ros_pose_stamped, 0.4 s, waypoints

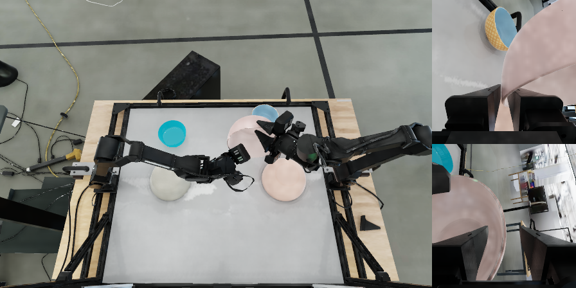R 93 -120 297, 67 72 -17, 31 -6 95, 37. L 82 -70 131, 62 -64 -45, 0 -57 82, 7. Camera -297 5 1016, 42 1 -91, -1 -100 -2
right_pose: {position: {x: 0.0932, y: -0.1203, z: 0.2966}, orientation: {x: 0.373, y: 0.669, z: 0.624, w: 0.154}}
right_gripper: {position: 0.0373}
left_pose: {position: {x: 0.0824, y: -0.0699, z: 0.1310}, orientation: {x: 0.837, y: 0.152, z: 0.294, w: 0.437}}
left_gripper: {position: 0.0068}

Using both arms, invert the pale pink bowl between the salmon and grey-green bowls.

right_pose: {position: {x: 0.1066, y: -0.1158, z: 0.2921}, orientation: {x: 0.380, y: 0.657, z: 0.632, w: 0.154}}
right_gripper: {position: 0.0384}
left_pose: {position: {x: 0.0824, y: -0.0699, z: 0.1310}, orientation: {x: 0.837, y: 0.152, z: 0.293, w: 0.437}}
left_gripper: {position: 0.0000}
